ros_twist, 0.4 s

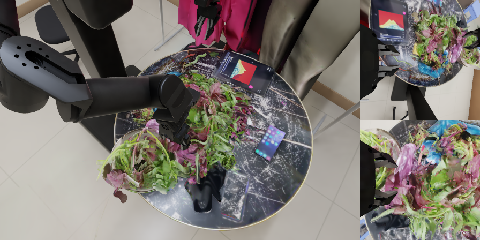R 411 -135 81, -1 0 -100, 98 22 -1, 67. L 197 268 144, 9 -42 -90, -98 -20 0, 31. Camera 616 -342 829, -29 34 -89, 74 67 1

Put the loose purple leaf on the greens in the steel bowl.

right_twist: {linear: {x: -0.001, y: 0.000, z: -0.027}, angular: {x: 0.00, y: 0.00, z: 0.00}}
right_gripper: {position: 0.067}
left_twist: {linear: {x: 0.000, y: 0.000, z: 0.000}, angular: {x: 0.00, y: 0.00, z: 0.00}}
left_gripper: {position: 0.031}
